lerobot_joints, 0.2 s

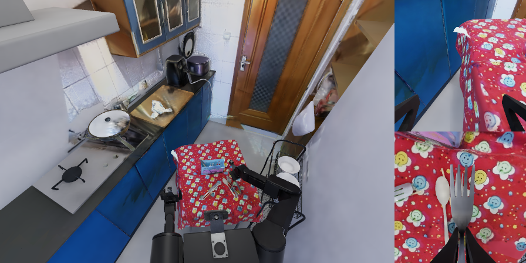R joints -62 44 83 -88 -78 -24 61, 499 -230 105, 21 11 -97, 34 -94 -3, 8. L joints -5 -6 1 104 6 1 -33, 438 241 97, 92 2 -39, 2 -100 0, 99. Camera -116 79 1253, 70 -4 -71, -7 -100 -1
{"right_j1.pos": -61.6, "right_j2.pos": 43.5, "right_j3.pos": 82.6, "right_j4.pos": -87.5, "right_j5.pos": -77.7, "right_j6.pos": -24.1, "right_j7.pos": 61.5, "right_grip.pos": 8, "left_j1.pos": -4.7, "left_j2.pos": -5.9, "left_j3.pos": 0.9, "left_j4.pos": 104.3, "left_j5.pos": 5.9, "left_j6.pos": 1.1, "left_j7.pos": -32.7, "left_grip.pos": 99}

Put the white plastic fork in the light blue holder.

{"right_j1.pos": -62.1, "right_j2.pos": 43.5, "right_j3.pos": 82.5, "right_j4.pos": -87.6, "right_j5.pos": -78.0, "right_j6.pos": -23.7, "right_j7.pos": 62.3, "right_grip.pos": 0, "left_j1.pos": -4.5, "left_j2.pos": -6.0, "left_j3.pos": 1.0, "left_j4.pos": 104.6, "left_j5.pos": 5.9, "left_j6.pos": 1.1, "left_j7.pos": -33.2, "left_grip.pos": 99}
